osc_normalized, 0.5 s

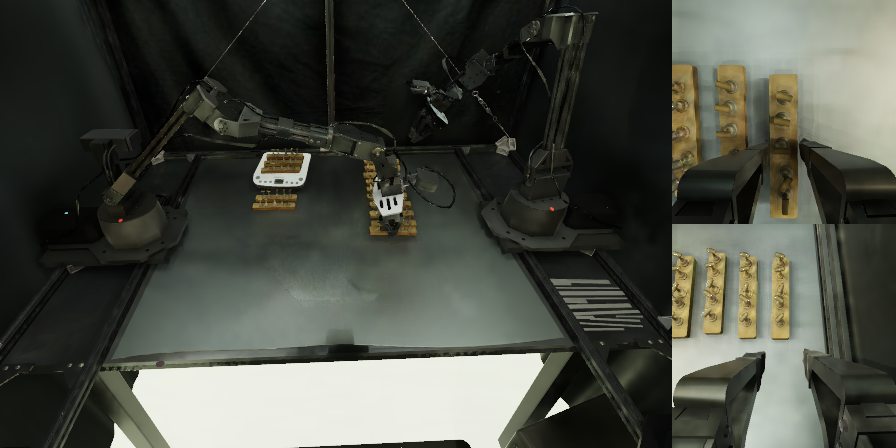R 363 -251 89, 2 64 -77, 100 -3 0, 27. L -6 -133 25, -1 -27 -96, -100 3 0, 22. Camera -696 24 588, 79 -3 -62, -4 -100 -1

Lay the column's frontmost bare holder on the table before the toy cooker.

[0.000, 0.000, 0.000, 0.000, 0.000, 0.000, 0.01, -0.006, -0.003, 0.012, 0.002, -0.002, 0.005, 1.00]
